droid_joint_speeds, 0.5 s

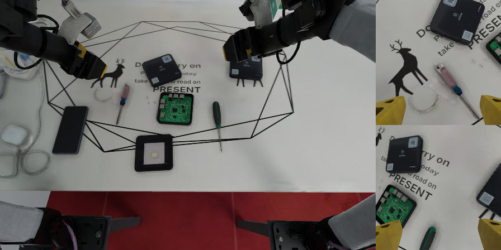R joints 16 108 93 -43 -22 -4, 441 -120 173, 38 50 -78, 50 -82 -28, 70. L joints 2 99 83 -49 24 36, 408 255 163, 40 -39 -83, -65 -76 4, 68. Camera 54 2 555, 41 1 -91, 2 -100 0

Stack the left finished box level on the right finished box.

[0.12, 0.47, 0.38, 0.12, -0.20, -0.01, 0.33, -0.07, 0.32, 0.06, 0.23, 0.18, 0.24, 0.34]
